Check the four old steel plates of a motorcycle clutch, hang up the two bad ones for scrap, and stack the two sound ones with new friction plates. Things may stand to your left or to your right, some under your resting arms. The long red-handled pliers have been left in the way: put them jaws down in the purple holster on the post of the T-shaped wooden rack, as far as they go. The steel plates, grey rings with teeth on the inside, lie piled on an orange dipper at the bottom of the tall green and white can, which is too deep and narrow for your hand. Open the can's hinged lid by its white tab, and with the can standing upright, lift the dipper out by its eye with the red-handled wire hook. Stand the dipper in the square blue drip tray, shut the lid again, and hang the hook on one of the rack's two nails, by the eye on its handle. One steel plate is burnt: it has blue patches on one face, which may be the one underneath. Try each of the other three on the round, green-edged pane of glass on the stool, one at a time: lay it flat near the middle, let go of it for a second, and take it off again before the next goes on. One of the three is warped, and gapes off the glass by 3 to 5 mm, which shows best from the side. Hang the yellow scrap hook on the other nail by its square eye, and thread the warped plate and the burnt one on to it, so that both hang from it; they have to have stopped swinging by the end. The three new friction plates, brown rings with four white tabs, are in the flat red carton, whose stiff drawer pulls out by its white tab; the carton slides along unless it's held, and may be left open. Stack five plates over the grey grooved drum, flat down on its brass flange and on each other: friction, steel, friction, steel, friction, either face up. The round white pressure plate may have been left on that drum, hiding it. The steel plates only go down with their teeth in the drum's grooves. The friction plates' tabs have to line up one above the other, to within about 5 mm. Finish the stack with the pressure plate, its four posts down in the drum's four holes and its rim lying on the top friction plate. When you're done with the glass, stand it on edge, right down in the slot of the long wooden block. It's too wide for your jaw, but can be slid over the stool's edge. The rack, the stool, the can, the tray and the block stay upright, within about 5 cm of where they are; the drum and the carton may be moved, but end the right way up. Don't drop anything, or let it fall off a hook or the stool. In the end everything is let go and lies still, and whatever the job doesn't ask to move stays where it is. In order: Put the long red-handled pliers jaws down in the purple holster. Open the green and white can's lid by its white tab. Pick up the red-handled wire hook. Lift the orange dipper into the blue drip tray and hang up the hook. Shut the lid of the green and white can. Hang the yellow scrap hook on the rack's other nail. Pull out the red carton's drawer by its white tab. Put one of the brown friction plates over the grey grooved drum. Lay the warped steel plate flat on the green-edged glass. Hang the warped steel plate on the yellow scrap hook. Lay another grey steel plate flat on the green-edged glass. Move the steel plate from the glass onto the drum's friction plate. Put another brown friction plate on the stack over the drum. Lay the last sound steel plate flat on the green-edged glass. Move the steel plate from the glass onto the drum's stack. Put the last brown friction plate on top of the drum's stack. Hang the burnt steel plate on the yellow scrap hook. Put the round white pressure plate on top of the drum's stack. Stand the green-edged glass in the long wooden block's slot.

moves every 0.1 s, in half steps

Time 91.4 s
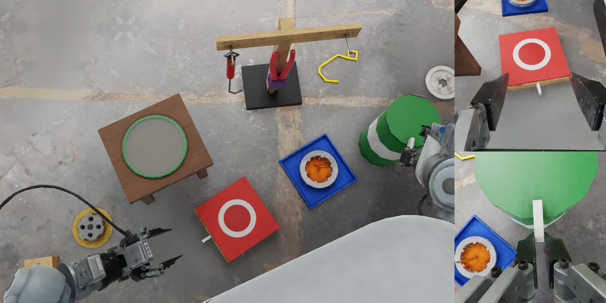C576 R601745311511591541596501473008e653619243 L471747259570564532541500409059e407655157

R503512503
R504508506
R504502506
R504500506
R504500506
R504500506
R504500506
R504500506
R504500506
R504500506
R504500506
R504500506
R502500505
R502500505
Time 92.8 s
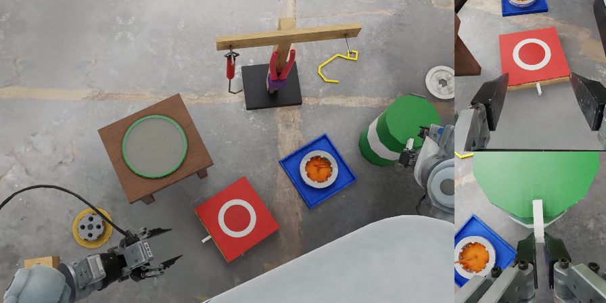C576 R601746311511591540596501473008e653620244 L471747259570564532541500409059e407655157

R504500506500500500522
R504500506500500500522
R504498506501500498517
R503498503
R502498505
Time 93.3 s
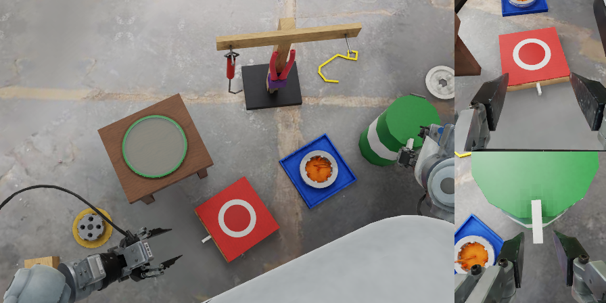C576 R601747311511591540596500473029e653620244 L471747259570564532541500409059e407655157

R500498504
R500498504
R502498505
R502498507
R502498507
R502498507
R502498505
R502498505
R500498504
R500498504
R500498504
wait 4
R498476493
R497454484
R485444484504498501500
R478444492508496501500
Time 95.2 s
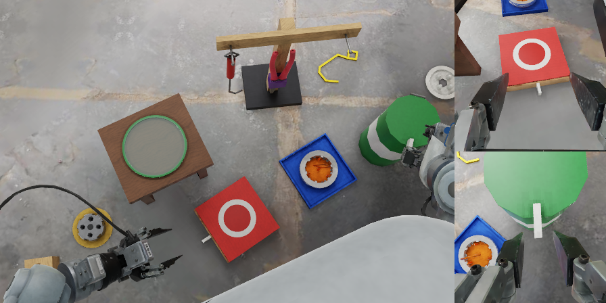C576 R600738310511590542596500474029e652617238 L471747259570564532541500409059e407655157

R454448508515492501515
R438452522521488501515
R428462526524486505511
R432470528522486504500e500522528
R442478523518488503500
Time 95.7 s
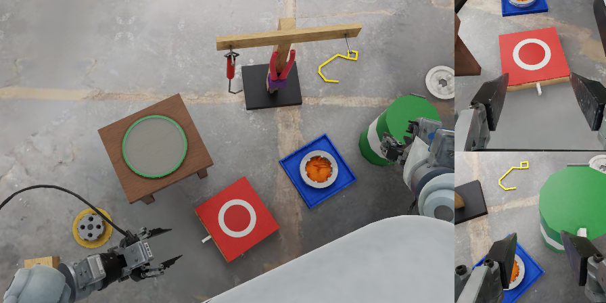C576 R586727317505580560599505485044e652618241 L471747259570564532541500409059e407655157

R444484535519484501500
R447490544520478499500
R469496531513486499500
R483510534510484497500
R483518551513474494500
